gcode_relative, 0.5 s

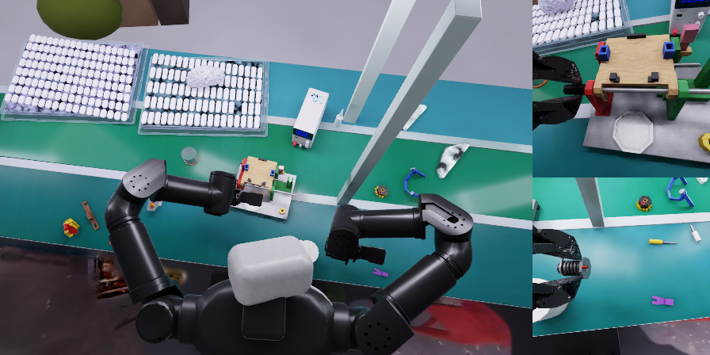R 257 -257 148, 23 -18 -96, -95 16 -26, 27. L 482 154 106, 51 -1 -86, -85 14 -50, 18. Camera 49 -5 1389, 34 2 -94, 5 -100 0

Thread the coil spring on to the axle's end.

T1 G91 G1 X113.1 Y53.8 Z-36.8 A-2.2 B-22.8 C2.2 S0.0
T2 G91 G1 X0.0 Y0.0 Z0.0 A0.0 B0.0 C0.0 S0.0
